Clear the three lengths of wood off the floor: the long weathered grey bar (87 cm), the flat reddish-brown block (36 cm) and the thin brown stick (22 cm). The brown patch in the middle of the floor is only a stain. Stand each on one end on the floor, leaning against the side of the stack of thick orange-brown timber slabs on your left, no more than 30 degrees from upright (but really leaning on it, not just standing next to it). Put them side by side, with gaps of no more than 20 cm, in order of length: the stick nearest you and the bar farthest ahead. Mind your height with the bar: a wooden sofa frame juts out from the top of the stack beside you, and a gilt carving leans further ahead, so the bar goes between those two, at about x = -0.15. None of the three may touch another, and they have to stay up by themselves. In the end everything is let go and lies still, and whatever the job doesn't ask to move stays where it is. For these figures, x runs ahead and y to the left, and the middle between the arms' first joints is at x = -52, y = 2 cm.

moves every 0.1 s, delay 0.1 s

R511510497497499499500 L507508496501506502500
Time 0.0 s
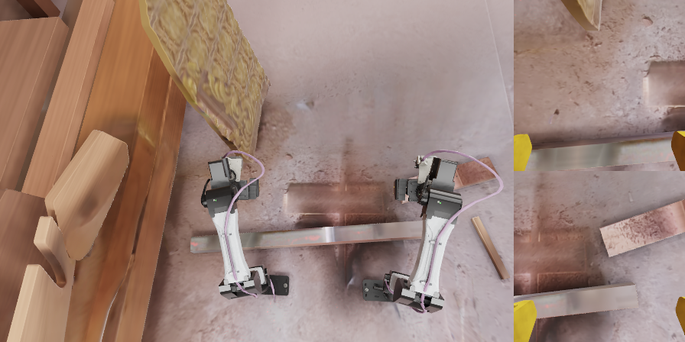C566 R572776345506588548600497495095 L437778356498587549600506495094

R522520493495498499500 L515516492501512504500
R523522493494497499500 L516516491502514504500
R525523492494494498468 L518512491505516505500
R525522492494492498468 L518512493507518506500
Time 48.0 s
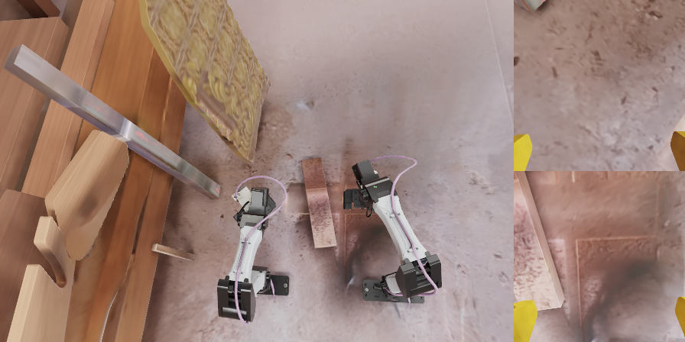C566 R538810344501599515600500495094 L442827353472585545582497557094

R521490489503500497500 L533509501491507494500
R523489489503500497500 L536510500491508494500
R527487487503501497500 L545510504489511494500
R521489490503500497500 L533509501491508495500
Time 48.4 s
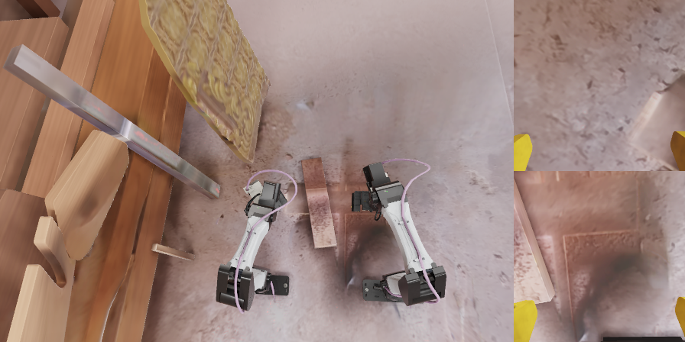C566 R545806341502598518600499491094 L456829356482589542588496547094

R520490489503499497500 L532509500491507495500
R521489489503500497500 L535509499490508496500
R526487487504501498500 L543510501489510496500
R520489489503500498500 L533509498491507496500
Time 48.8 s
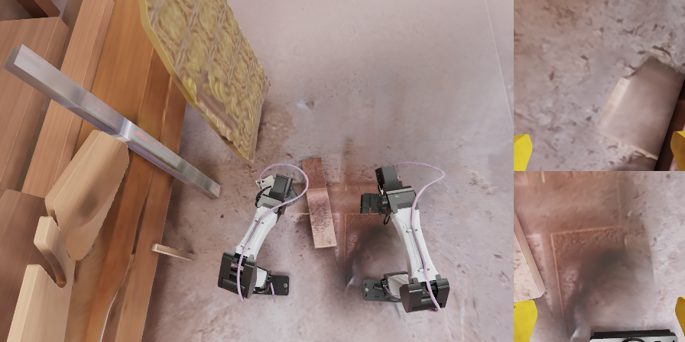C566 R552802337504598520599498488094 L467829360489592538592495538094

R519489489503499498500 L531510496491507497500
R519489489503499498500 L534510496490507497500
R523486487505501498500 L543511499489510497500
R517487490505500498500 L533510496490508497500
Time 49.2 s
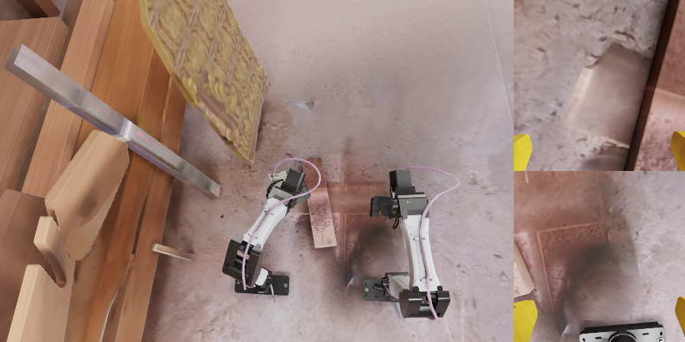C566 R559799333506598521599497485094 L479830362495594534595494530094

R516487490505499498500 L531511494489508498500
R517488491505499498500 L531511492488508499500
R519487491505500498500 L534512494488509499500
R516485492506500498500 L531513491488509499500
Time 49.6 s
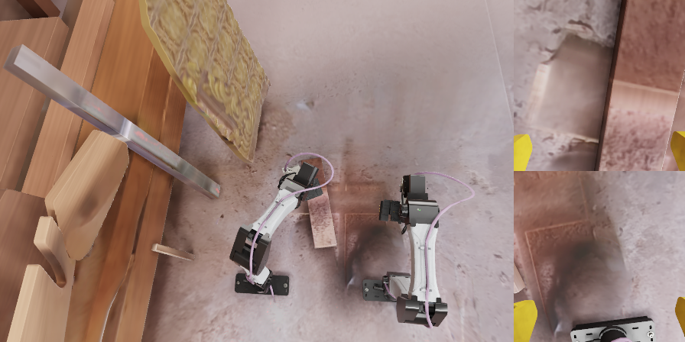C566 R565797329508597523598496481094 L490831365501596529597492522094

R509488496505498499500 L517511489490506500500
R509488497505498499500 L512511488490506500500
R509489496505499499500 L510512488490507501500
R511488496506499498500 L512513488490508501500
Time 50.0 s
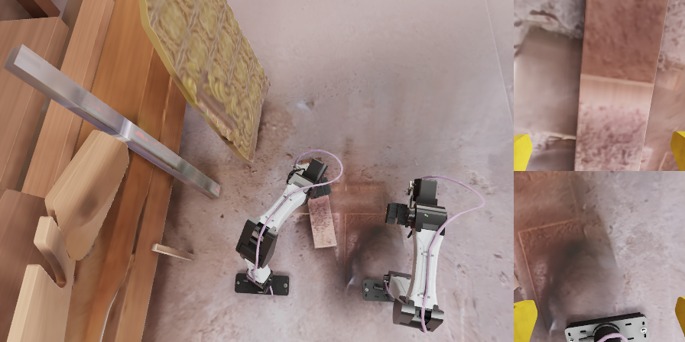C566 R568795326509597524598496479094 L496832365504597525598492518094

R509488496506499498500 L511513488490508501500
R508488498506498498500 L509512487490508501500
R507489499506498498500 L507511488491507501500
R507490500505499498500 L507511488491507501500
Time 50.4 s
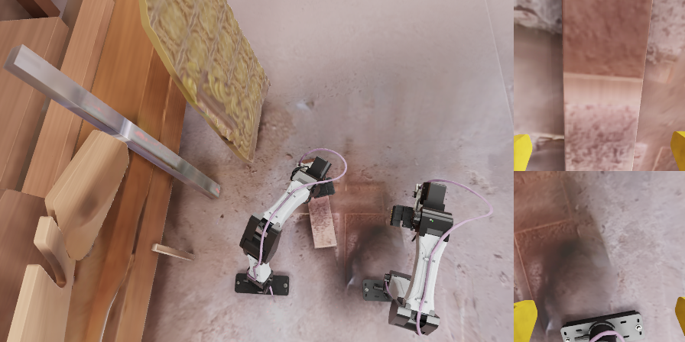C566 R571793324510596526597496477094 L499833365506598521599492513094

R507489499505499498500 L507511488491507501500
R506490500505499499500 L506511488491506501500
R504491502505498499500 L503510487492505502500
R501493503505497499500 L501509487493504502500
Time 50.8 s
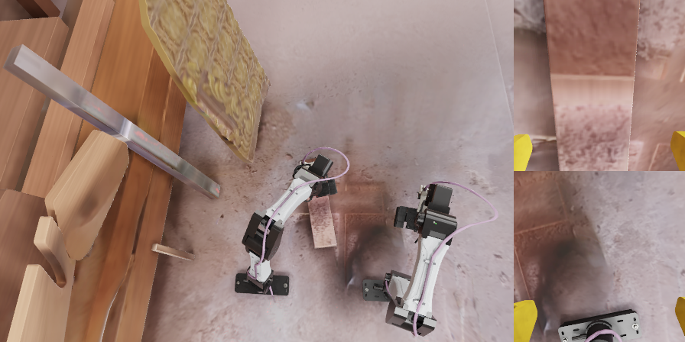C566 R573792323511596527597496476094 L501834365507598518599491510094

R500493504505497499500 L500509487494503502500
R500493504505498498500 L500509488494502502500
R501493504504499498500 L500508488494502502500
R501494504504499498500 L500508490495502501500
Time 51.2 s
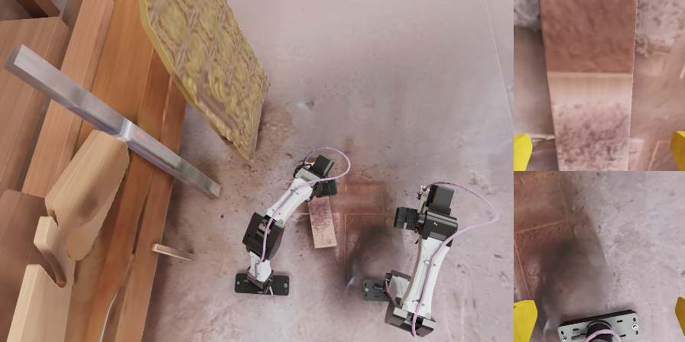C566 R572792323510595528597496477094 L501835364507598516599492508094

R502496504503499499500 L499505493496501501500
R501498504 L499503496
R501499503 L499502497
R501499502
